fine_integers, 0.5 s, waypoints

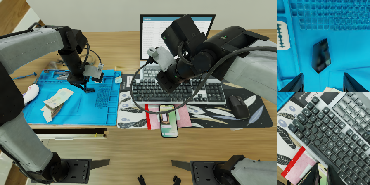R 294 -75 179, 29 28 -92, 70 -72 0, 12. L 352 261 63, -12 3 -99, -99 0 12, 48. Camera 55 0 564, 45 2 -89, 1 -100 -1
29358,-7512,17904,-27163,-11043,-5690,1184,35194,26075,6271,21752,-21715,-1604,4769

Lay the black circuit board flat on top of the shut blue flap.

29359,-7512,17904,-27170,-11046,-5665,1152,35190,25983,3302,22206,-21899,-493,4766
